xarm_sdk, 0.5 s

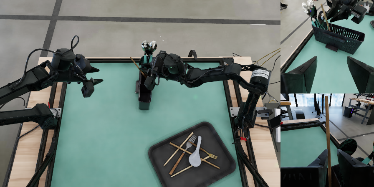R 231 11 170, 43 84 -32, 90 -43 9, 16. L 156 206 221, 30 -75 -58, -93 -38 1, 50. Camera -298 21 1016, 42 0 -91, 0 -100 -1
right.set_servo_cartesian([230.9, 11.2, 169.7, 164.7, -70.6, 78.9])
right.set_gripper_position(171)
left.set_servo_cartesian([156.2, 206.0, 221.0, 179.4, -54.3, -67.3])
left.set_gripper_position(530)

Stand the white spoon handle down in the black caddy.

right.set_servo_cartesian([225.8, 1.5, 182.0, 164.8, -70.5, 78.7])
right.set_gripper_position(216)
left.set_servo_cartesian([156.3, 206.0, 221.2, 179.4, -54.2, -67.2])
left.set_gripper_position(535)
